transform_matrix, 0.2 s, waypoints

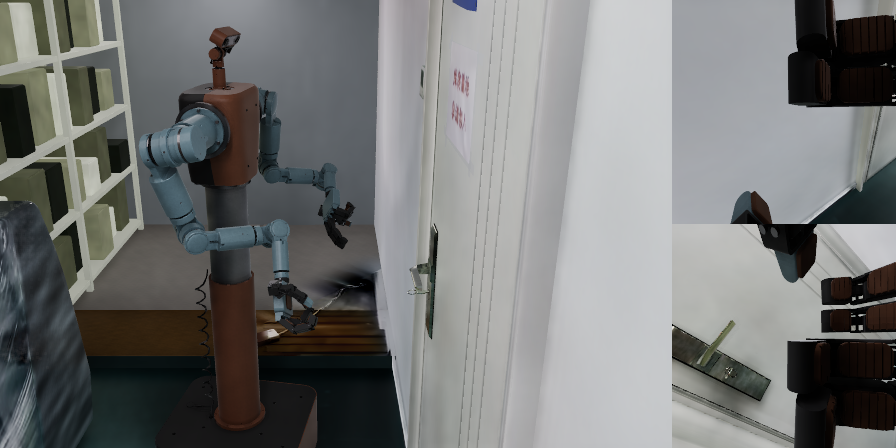R 374 -399 958, 98 -9 17, -15 17 97, 23, tips -73 -78 104, -73 -109 110, -51 -121 109, -14 -82 62, 5 -92 53. L 363 363 933, 83 32 -45, 31 -95 -10, 147, tips -81 47 121, -118 210 87, -92 222 82, -12 82 61, 8 92 53. Base. Camera 699 -1935 1792, -16 93 -34, 99 17 0
right matrix: 0.119 -0.149 0.982 0.374 0.981 0.173 -0.093 -0.399 -0.156 0.974 0.166 0.958; gripper: 0.023; thumb: -0.073 -0.078 0.104; index: -0.073 -0.109 0.110; middle: -0.051 -0.121 0.109; ring: -0.014 -0.082 0.062; little: 0.005 -0.092 0.053
left matrix: 0.458 0.310 0.833 0.363 0.057 -0.945 0.321 0.363 0.887 -0.099 -0.451 0.933; gripper: 0.147; thumb: -0.081 0.047 0.121; index: -0.118 0.210 0.087; middle: -0.092 0.222 0.082; ring: -0.012 0.082 0.061; little: 0.008 0.092 0.053
base: 0.000 0.000 0.000

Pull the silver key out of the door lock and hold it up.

right matrix: 0.120 -0.148 0.982 0.374 0.981 0.173 -0.093 -0.399 -0.156 0.974 0.166 0.958; gripper: 0.024; thumb: -0.073 -0.078 0.103; index: -0.073 -0.108 0.110; middle: -0.051 -0.120 0.108
left matrix: 0.460 0.310 0.832 0.363 0.056 -0.945 0.322 0.363 0.886 -0.101 -0.452 0.933
base: 0.009 0.004 0.010
